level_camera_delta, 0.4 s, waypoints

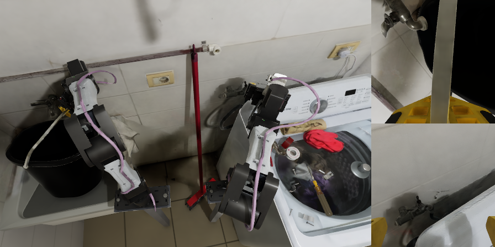R 290 652 519, 28 35 90, 95 7 -32, 93. L -467 679 450, -75 66 -6, 62 66 -42, 5. Camera 864, -2 87 50, 100 2 0

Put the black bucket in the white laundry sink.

R500500500500500500501 L501518500492498501495
